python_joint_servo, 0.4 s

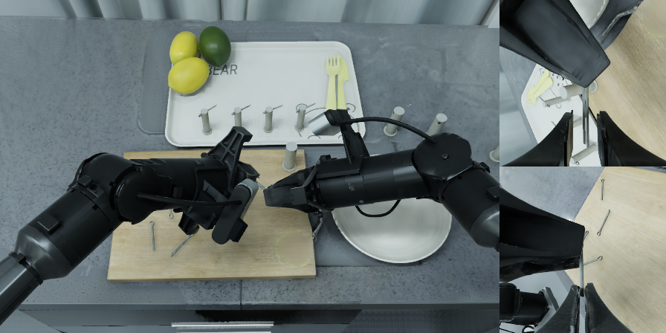R joints 20 90 -67 66 60 -43, 289 -12 153, 8 86 -50, 56 -45 -70, 3. L joints -34 82 -70 -21 38 110, 308 28 158, 45 -56 -69, -54 45 -71, 14. Camera 5 11 705, 51 2 -86, 3 -100 -1
right.servo_j([0.349, 1.577, -1.165, 1.160, 1.054, -0.753])
right.gripper.move(0.003)
left.servo_j([-0.593, 1.425, -1.215, -0.368, 0.667, 1.928])
left.gripper.move(0.014)

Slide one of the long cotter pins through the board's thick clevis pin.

right.gripper.move(0.000)
left.servo_j([-0.549, 1.399, -1.234, -0.446, 0.749, 1.916])
